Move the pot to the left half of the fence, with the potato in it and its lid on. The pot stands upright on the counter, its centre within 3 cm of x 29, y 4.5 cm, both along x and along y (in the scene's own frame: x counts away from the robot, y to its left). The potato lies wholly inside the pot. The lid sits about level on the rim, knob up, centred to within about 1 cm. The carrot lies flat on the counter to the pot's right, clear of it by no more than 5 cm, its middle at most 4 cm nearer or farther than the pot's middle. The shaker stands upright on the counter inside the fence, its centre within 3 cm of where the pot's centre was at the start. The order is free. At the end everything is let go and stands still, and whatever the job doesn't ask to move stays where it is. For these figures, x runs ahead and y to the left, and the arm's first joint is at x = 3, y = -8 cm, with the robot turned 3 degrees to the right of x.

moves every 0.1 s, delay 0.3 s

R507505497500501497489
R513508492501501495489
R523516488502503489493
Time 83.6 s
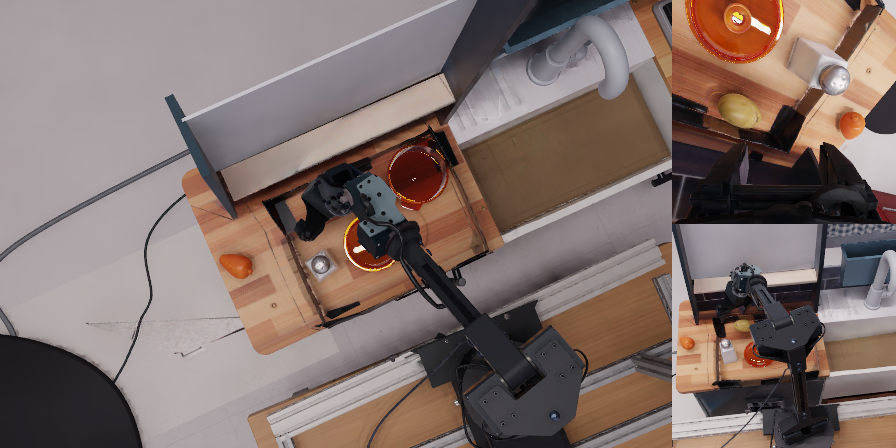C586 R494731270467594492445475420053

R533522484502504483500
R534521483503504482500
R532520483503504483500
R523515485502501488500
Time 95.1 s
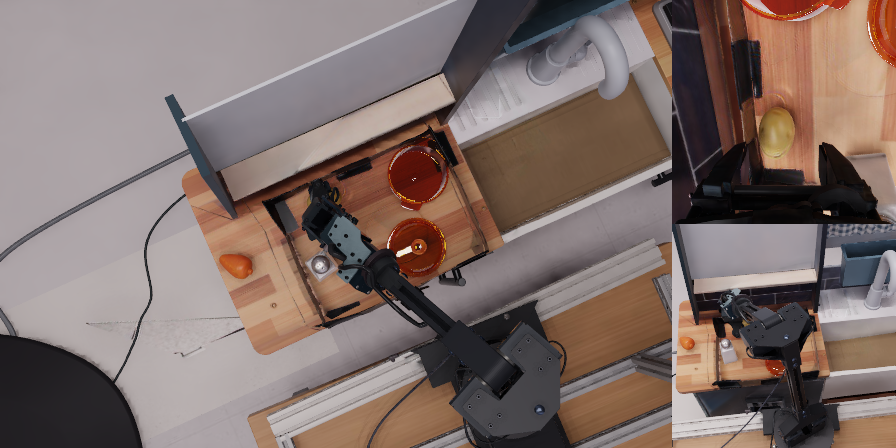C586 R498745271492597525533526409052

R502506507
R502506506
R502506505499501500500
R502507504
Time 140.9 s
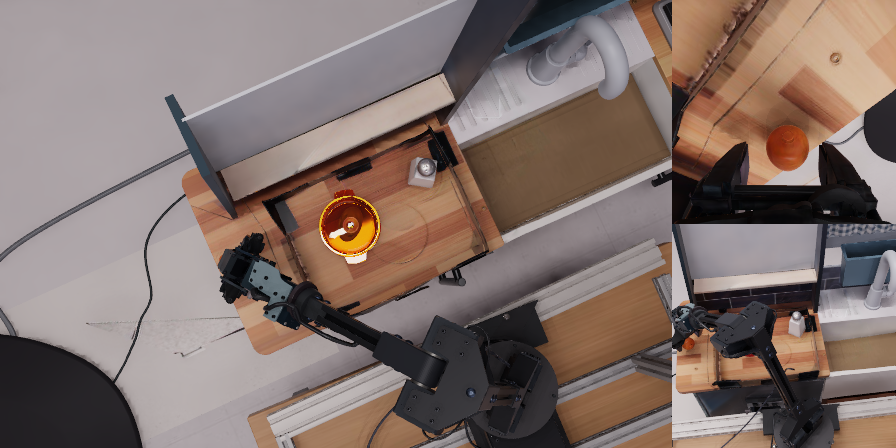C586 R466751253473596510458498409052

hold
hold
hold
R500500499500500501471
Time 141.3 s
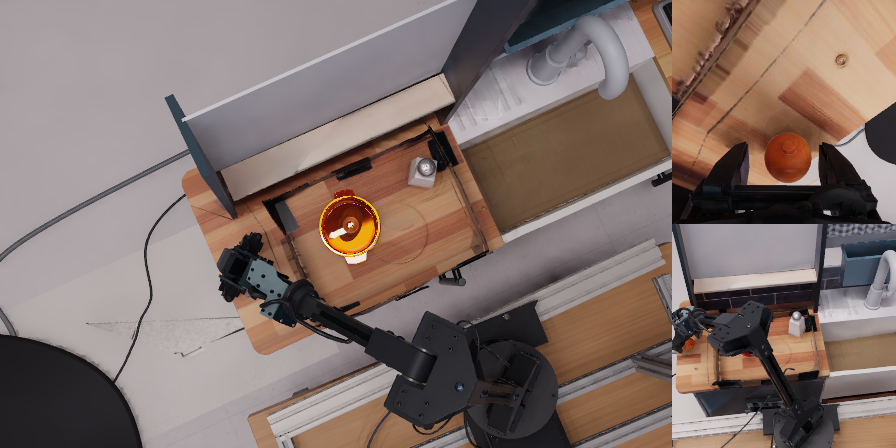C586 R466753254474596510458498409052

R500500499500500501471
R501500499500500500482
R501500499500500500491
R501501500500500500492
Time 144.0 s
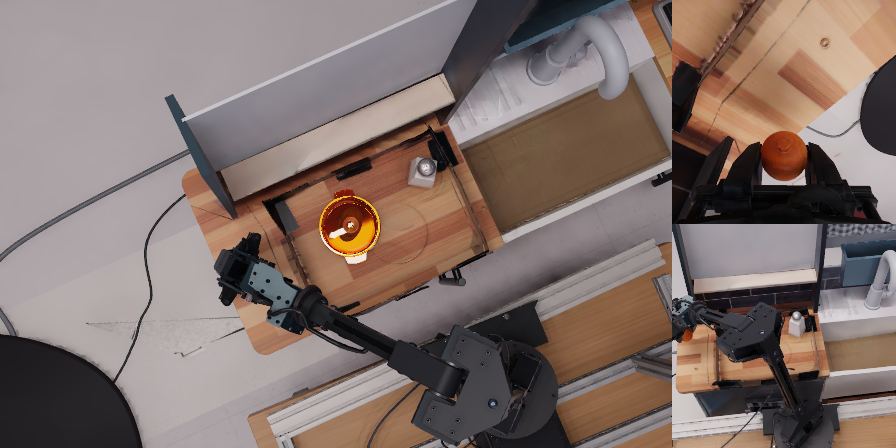C586 R470740254472595511458498409031

R566494518498510500490
R566499519499511500490
R566502518499511500490
R565502517498511500490
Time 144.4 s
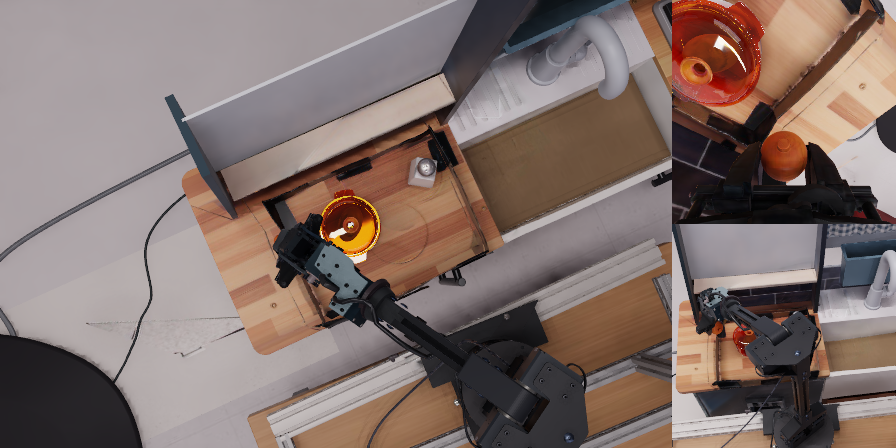C586 R493732261475596514451500413031

R557508516499511500490
R549515513499510500490
R533529507498508501490
R521540504498508501490
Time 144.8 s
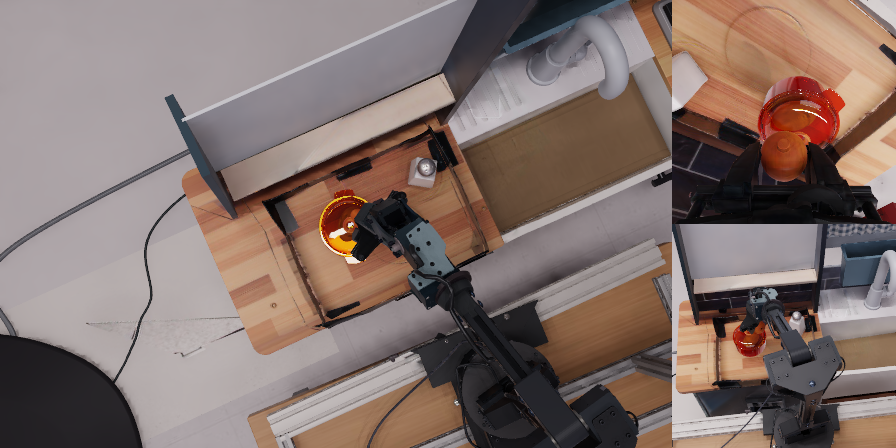C586 R517733268478596516441500419031

R511541499497505499490
R506538496496504499490
R503529495497503500490
R503524494497502499490
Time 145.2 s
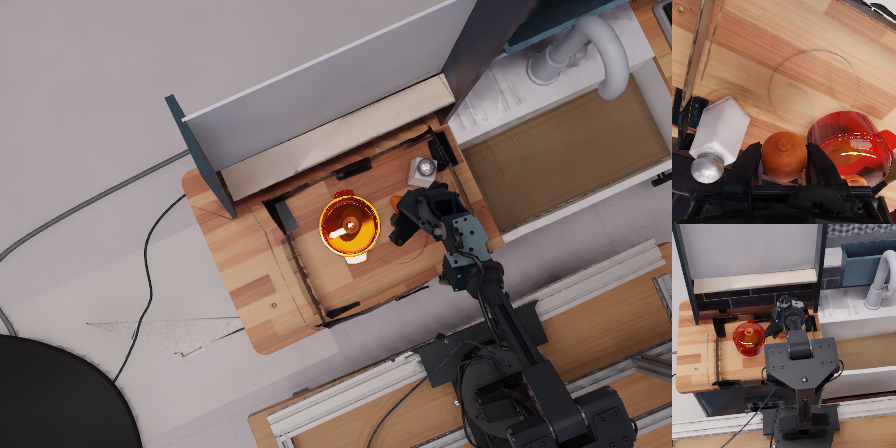C586 R526743271478595520436501423031

R503518496
R502515495
R502510496
R502508495
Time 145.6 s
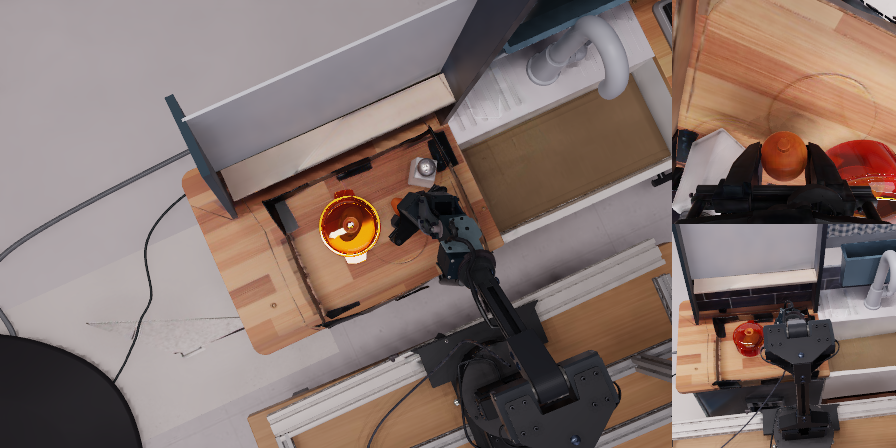C586 R526751272478595520434500425031

R502507495
R503506495
R503506496
R502506495
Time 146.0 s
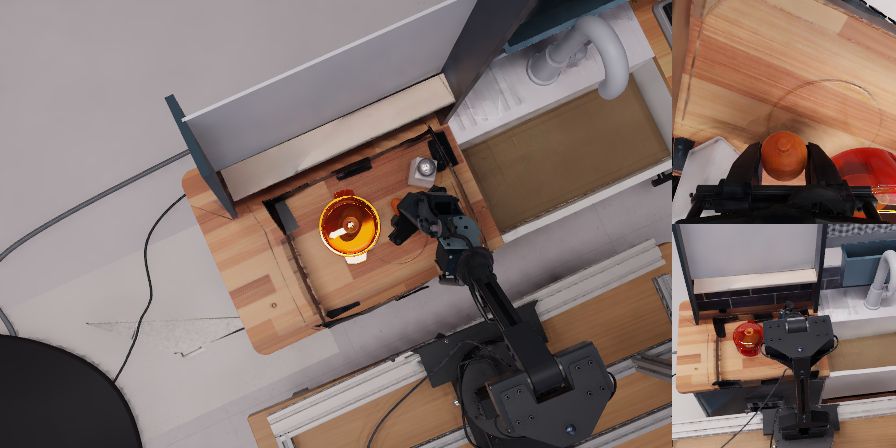C586 R526752272478596520434500425031

R502504497
hold
hold
hold
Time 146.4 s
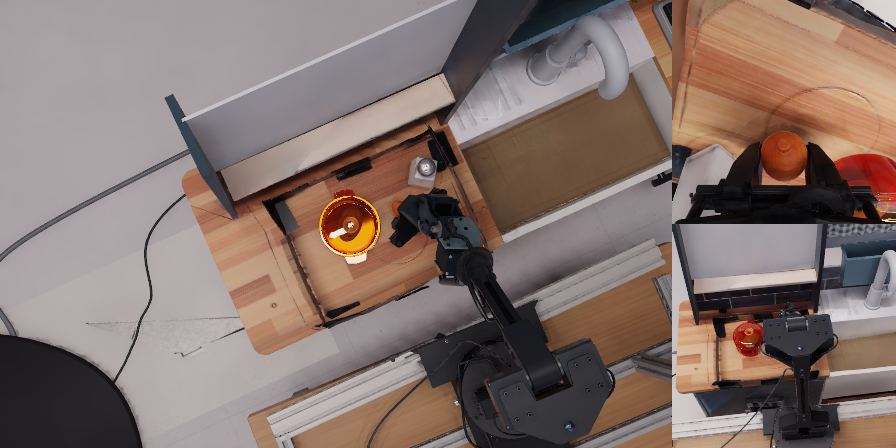C586 R526753271478596518434499425031

R500500500500500500522
R500500500500500500522
R500501500500500500516
hold
hold
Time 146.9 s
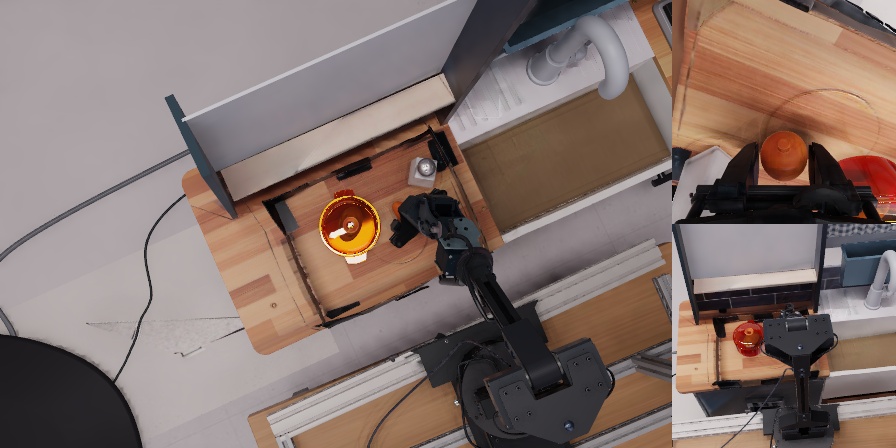C586 R526753271478596518433499425050

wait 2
R500491502
R500483502
R503474498
R505469494
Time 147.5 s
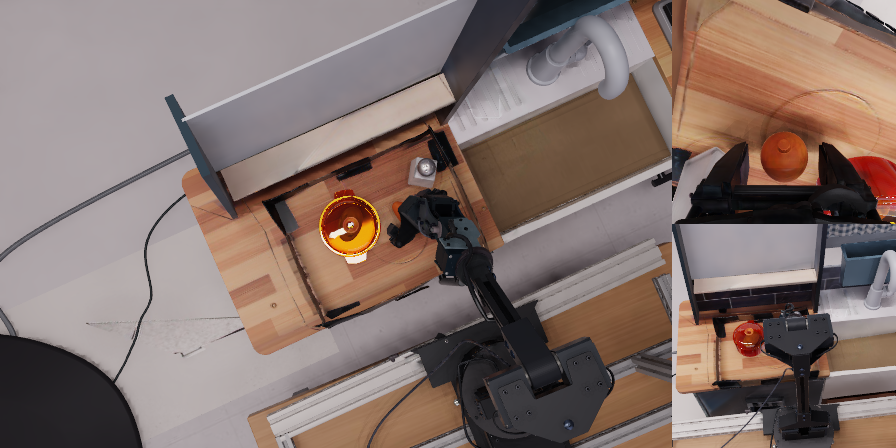C586 R526753271478596517433498426052

R509469489
R512473484
R512481484
R510487489
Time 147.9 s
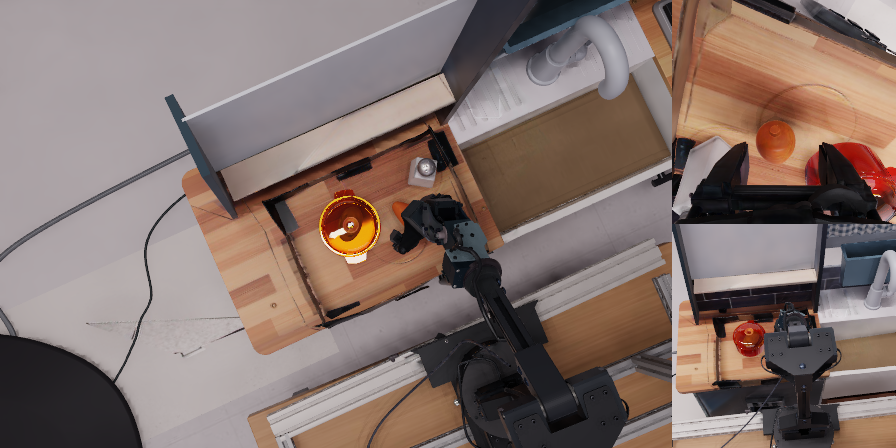C586 R528744267477596516434497425052

R506492495
R503495499
R502497500
R502497500
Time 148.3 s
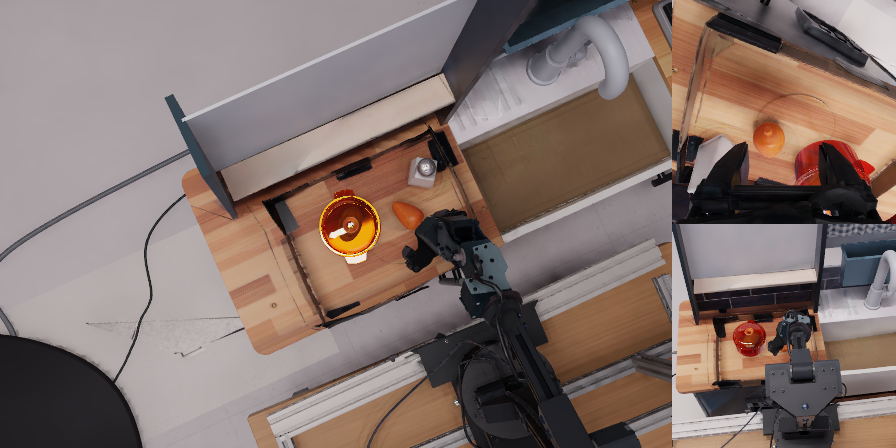C586 R531740262477596517434497425052

R502497500
R502497500
R501498500
hold
hold
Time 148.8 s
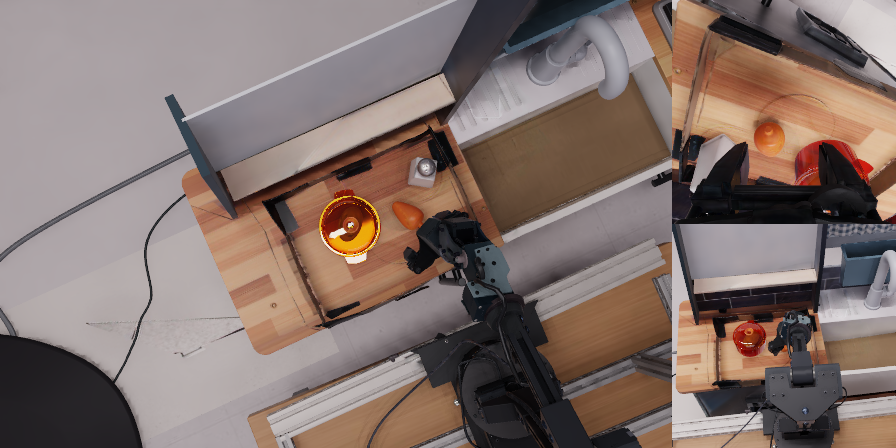C586 R531739262477596517433498425052

hold
hold
hold
hold
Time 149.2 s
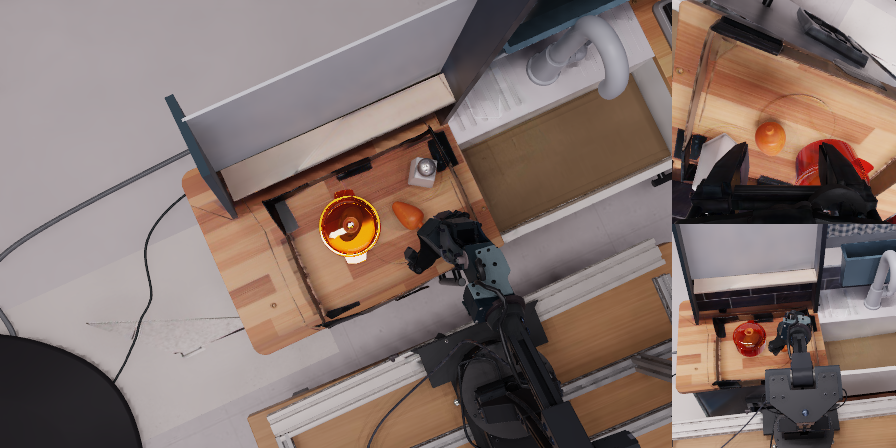C586 R531739262478596517433498426052

hold
hold
hold
hold
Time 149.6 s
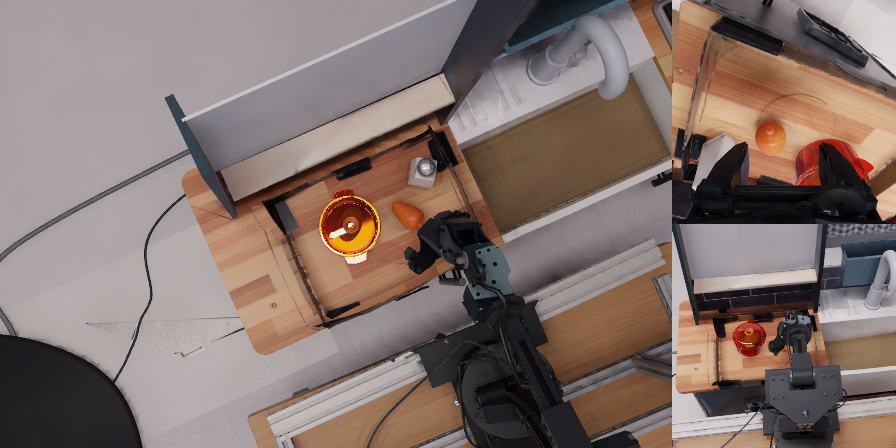C586 R531739262478596518433498426052

hold
hold
hold
hold
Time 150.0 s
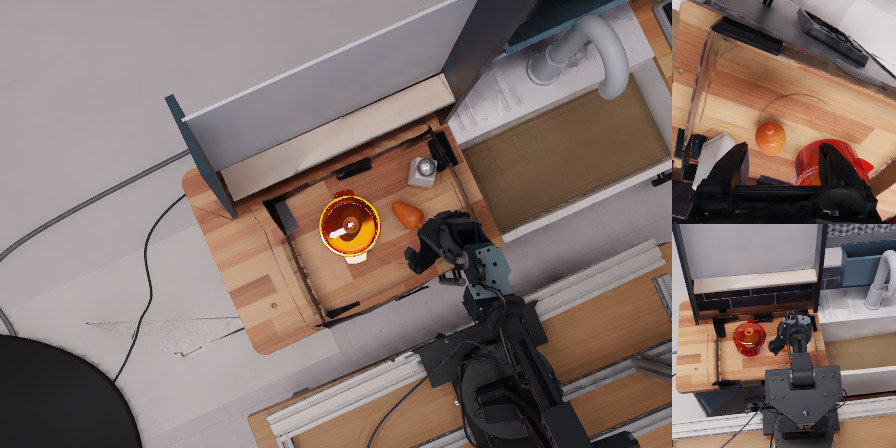C586 R531739262478596518433498426052

done
